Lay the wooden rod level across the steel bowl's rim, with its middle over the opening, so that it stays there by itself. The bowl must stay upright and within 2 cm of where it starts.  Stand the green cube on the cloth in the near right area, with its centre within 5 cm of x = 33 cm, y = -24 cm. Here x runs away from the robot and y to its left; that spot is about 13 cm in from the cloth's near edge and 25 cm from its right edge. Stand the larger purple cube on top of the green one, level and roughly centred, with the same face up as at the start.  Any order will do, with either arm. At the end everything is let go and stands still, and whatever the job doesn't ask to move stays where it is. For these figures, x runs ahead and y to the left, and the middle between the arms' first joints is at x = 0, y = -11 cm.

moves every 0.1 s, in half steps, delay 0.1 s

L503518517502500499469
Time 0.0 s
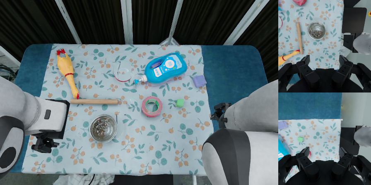C568 R563638269502600500495500400085e556552151 L438639272499600499496499400085e431552155

L505538532503500501469
L507576565503500501473
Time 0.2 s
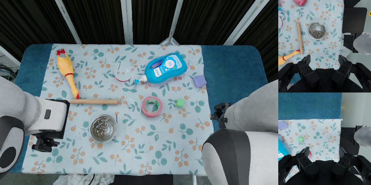C568 R563638269502600500495500400085e556552151 L438639273499600499496499400076e431552156

L511612588500498500482
L516642608497498499492
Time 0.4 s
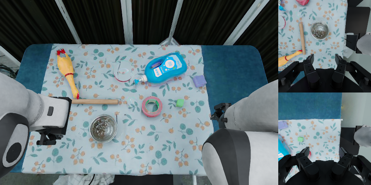C568 R563638269502600500495500400085e556552151 L438643277500600502496502400058e431550160

L519658621494498501500
L523664628494498501500
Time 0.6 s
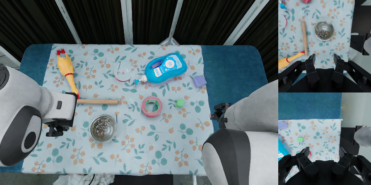C568 R563638269502600500495500400085e556552151 L438652285500600503496503400054e432546171

L525662636494496501500
L525660640494496501500
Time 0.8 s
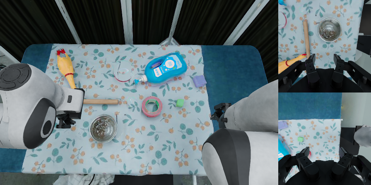C568 R563638269502600500495500400085e556552151 L439663293499600502497502400054e433544186

L523658641496496500500
L521638624
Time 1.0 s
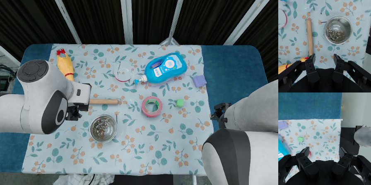C568 R563638269502600500495500400085e556552151 L441673301499600502497502400054e434545202

L518620607
L515590582
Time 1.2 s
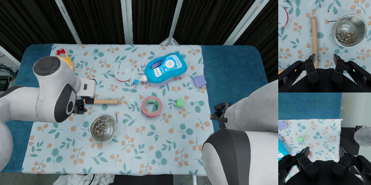C568 R563638269502600500495500400085e556552151 L442683310500600501498501400054e435548216

L514564564
L510542545
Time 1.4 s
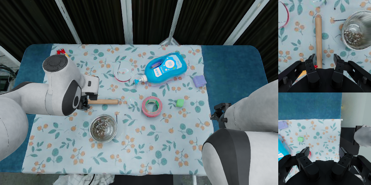C568 R563638269502600500495500400085e556552151 L443690315500600500498500400054e435551225

L507528533
L506518522
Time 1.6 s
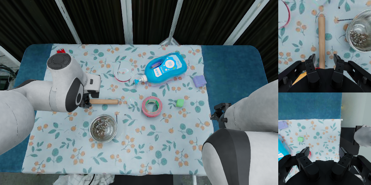C568 R563638269502600500495500400085e556552151 L443693318500600500498500400054e436553230

L505512513
L505510509
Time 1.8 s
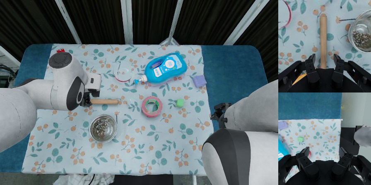C568 R563638269502600500495500400085e556552151 L443693319500600500498500400054e436554231

L504508507
L505510504
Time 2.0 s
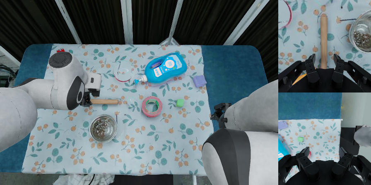C568 R563638269502600500495500400085e556552151 L443693319500600500498500400054e436554231

L505510504
L505510504
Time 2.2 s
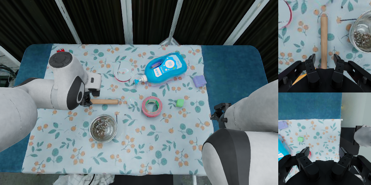C568 R563638269502600500495500400085e556552151 L443693320500600500498500400054e436554231

L502506503
L501504502
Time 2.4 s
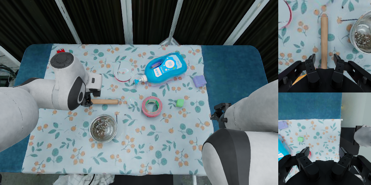C568 R563638269502600500495500400085e556552151 L444694320499600500498500400054e436554232

hold
hold
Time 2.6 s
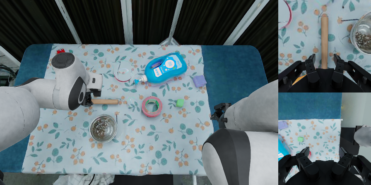C568 R563638269502600500495500400085e556552151 L444695320499600500498500400054e436555232

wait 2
L499516498
L499532498
L499556498
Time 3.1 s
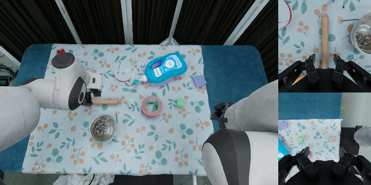C568 R563638269502600500495500400085e556552151 L444695320499600500498500400054e436555233

L498576497
L498576497
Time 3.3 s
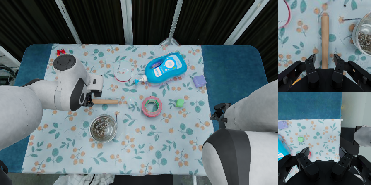C568 R563638269502600500495500400085e556552151 L444698320499600501498501400054e436556235

L498568497
L497544499
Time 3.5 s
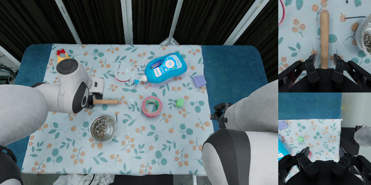C568 R563638269502600500495500400085e556552151 L444704320499600500498500400054e436559239

L498524504
L497508506
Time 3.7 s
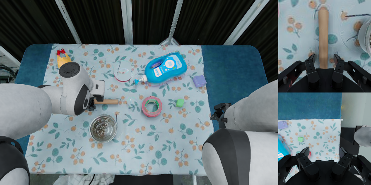C568 R563638269502600500495500400085e556552151 L444708319499600500498500400054e437560241

L497502506
L498500504
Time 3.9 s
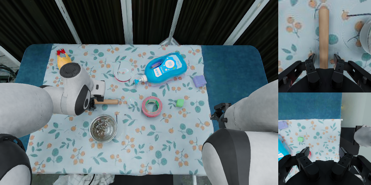C568 R563638269502600500495500400085e556552151 L444709319499600500498500400054e437561242

hold
L496502500498500501460
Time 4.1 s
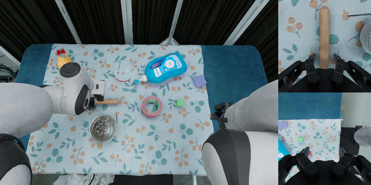C568 R563638269502600500495500400085e556552151 L444709320499600500498500400054e437561242

L496502500498500501460
L497502499498498501460
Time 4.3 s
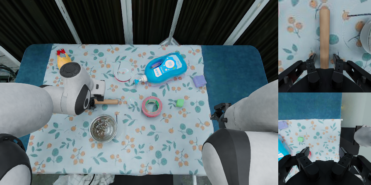C568 R563638269502600500495500400085e556552151 L444709320499600500498500400045e437561242

L497502499498498501460
L497500499500500500469
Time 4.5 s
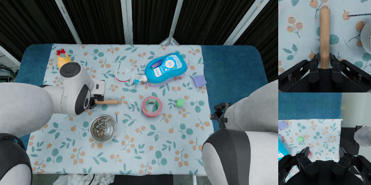C568 R563638269502600500495500400085e556552151 L444709320499600500499500400028e437561242

L497500499500500500475
L497500499500500500475
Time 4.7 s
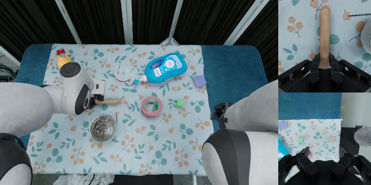C568 R563638269502600500495500400085e556552151 L444709320499600500499500400025e437561242

L499476498500500500475
L502452499
L505402497
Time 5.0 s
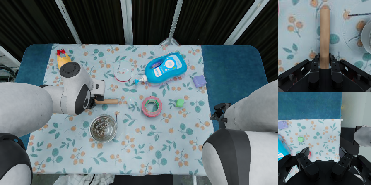C568 R563638269502600500495500400085e556552151 L444709320499600500499500400025e437561242

L507354492
L517330465
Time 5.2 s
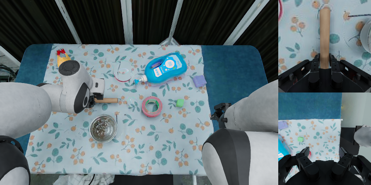C568 R563638269502600500495500400085e556552151 L444705321499600500499500400025e437559239

L526326437
L546366384
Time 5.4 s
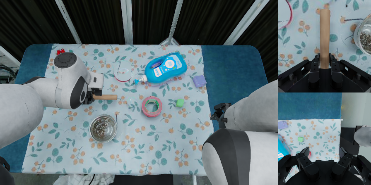C568 R563638269502600500495500400085e556552151 L445694322499600501499501400025e436555233

L562412340
L572454309
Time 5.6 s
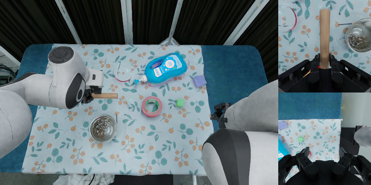C568 R563638269502600500495500400085e556552151 L447684317499600501499501400025e436550223

L576478295
L561490322
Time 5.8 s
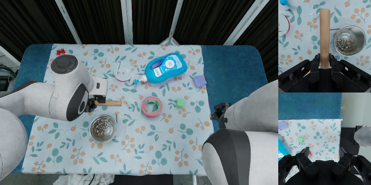C568 R563638269502600500495500400085e556552151 L453681305498600500498500400025e437547214

L547496353
L524518405
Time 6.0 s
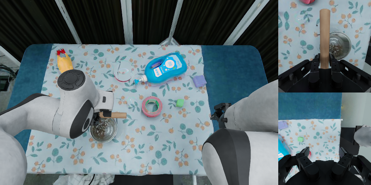C568 R563638269502600500495500400085e556552151 L459682293498600498498498400025e437545206

L510542446505498497490
L502548471505498497490
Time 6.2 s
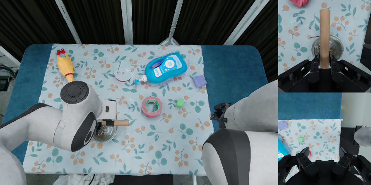C568 R563638269502600500495500400085e556552151 L461683286498600498498498400025e437544201

L502550483
L504540491
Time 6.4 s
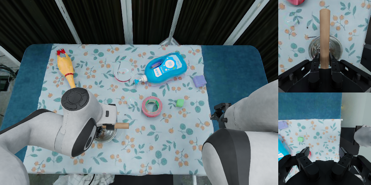C568 R563638269502600500495500400085e556552151 L460686284498600499498499400025e437544202

L503530494
L502522496
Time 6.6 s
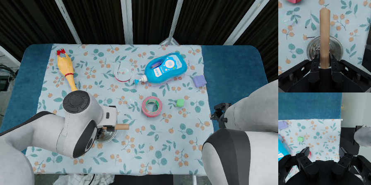C568 R563638269502600500495500400085e556552151 L460690284498600499498499400025e438545205

L502516496
L502514496
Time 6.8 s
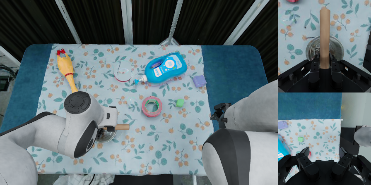C568 R563638269502600500495500400085e556552151 L461691284499600499498499400025e438545207

L501512497
L501510497
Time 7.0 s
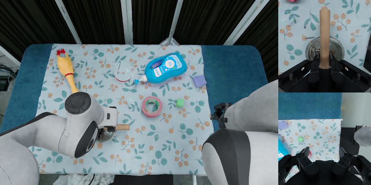C568 R563638269502600500495500400085e556552151 L461692284499600499498499400025e438545208

L500510496
L500508496
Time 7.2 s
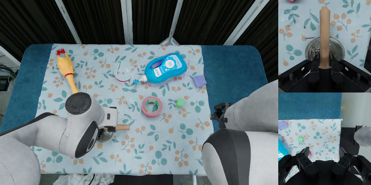C568 R563638269502600500495500400085e556552151 L461693284499600499498499400025e439546209

L500508496
L500506496
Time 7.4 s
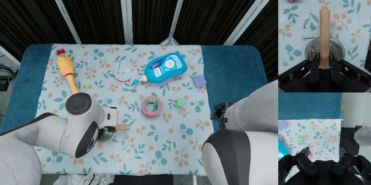C568 R563638269502600500495500400085e556552151 L461694284499600499498499400025e439546209

L500504496
L500504496
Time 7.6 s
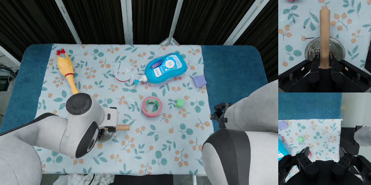C568 R563638269502600500495500400085e556552151 L461694284499600499498499400025e439546210

L500504496
L500504496
